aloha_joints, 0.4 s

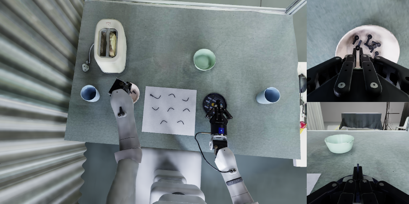R joints -6 -4 24 -71 74 20 -10, 467 -178 60, 99 -2 -17, -2 -100 0, 4. L joints -46 -5 30 -40 -96 48 -77, 471 281 36, 3 -5 -100, 91 -41 5, 8. Camera 298 130 1049, 15 1 -99, 6 -100 0
[-0.809, -0.081, 0.517, -0.699, -1.676, 0.846, -1.335, 0.09, -0.096, -0.065, 0.422, -1.246, 1.294, 0.350, -0.180, 0.04]

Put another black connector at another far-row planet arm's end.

[-0.741, -0.128, 0.360, -0.965, -1.793, 0.708, -1.618, 0.06, -0.096, -0.065, 0.422, -1.246, 1.294, 0.350, -0.180, 0.00]
